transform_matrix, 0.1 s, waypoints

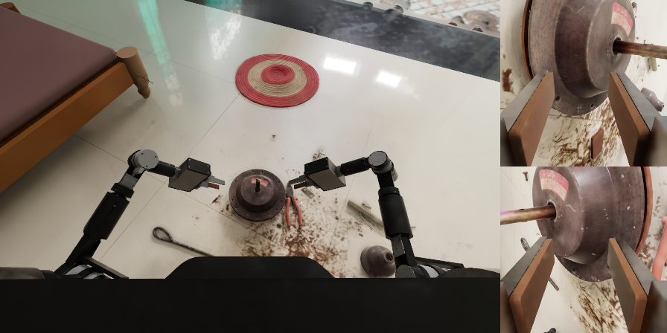R 560 -167 137, 6 76 -64, -5 -64 -76, 30. L 560 116 136, 8 -76 -65, 6 -64 76, 30. Base. Camera 136 1 923, 54 0 -84, 0 -100 0
right matrix: 0.997 -0.048 0.065 0.560 -0.081 -0.642 0.762 -0.167 0.005 -0.765 -0.644 0.137; gripper: 0.030
left matrix: 0.995 0.057 0.076 0.560 0.095 -0.644 -0.759 0.116 0.006 0.763 -0.646 0.136; gripper: 0.030
base: 0.000 0.000 0.000

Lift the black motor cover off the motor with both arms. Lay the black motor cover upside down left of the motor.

right matrix: 0.997 -0.046 0.068 0.560 -0.082 -0.645 0.760 -0.168 0.009 -0.763 -0.646 0.124
left matrix: 0.996 0.054 0.075 0.560 0.092 -0.649 -0.755 0.116 0.008 0.759 -0.651 0.123
base: -0.001 0.000 0.000
